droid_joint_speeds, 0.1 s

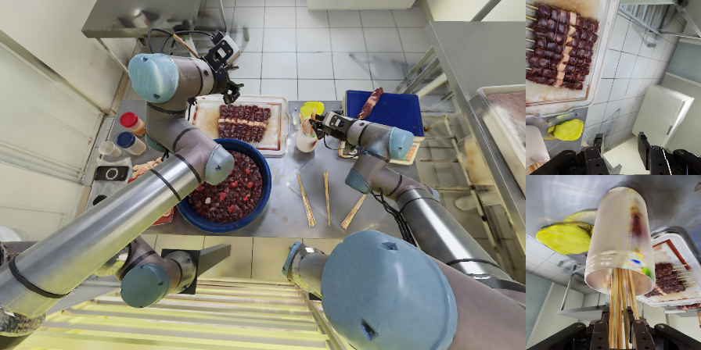R joints 63 -85 130 -163 -39 -62, 583 -220 210, 62 56 -55, -72 69 -10, 22. L joints 54 -89 107 -158 -82 50, 622 56 368, 69 -34 -64, 73 26 64, 44. Camera 166 -49 812, 30 3 -95, 4 -100 -2

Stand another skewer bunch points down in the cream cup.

[0.00, 0.02, 0.01, -0.02, 0.01, 0.00, 0.96, 0.00, 0.00, 0.00, 0.00, 0.00, 0.00, 0.50]
